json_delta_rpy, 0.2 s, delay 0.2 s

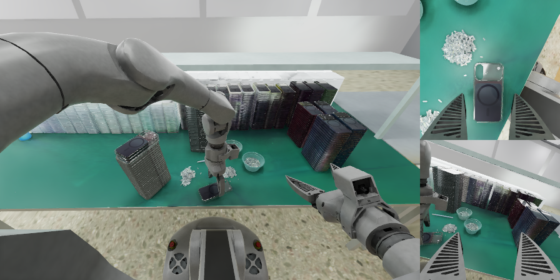R 107 -271 292, 92 -3 -40, 10 -95 30, 119. L 247 2 47, -1 -1 -100, -91 -42 1, 100. Base. Camera -225 26 688, 78 0 -63, 0 -100 0

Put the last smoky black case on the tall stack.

{"left": {"position": {"x": -1.0, "y": 0.6, "z": -11.1}, "rotation": {"roll": 0.1, "pitch": 0.0, "yaw": -0.7}, "grip": 0.84}}
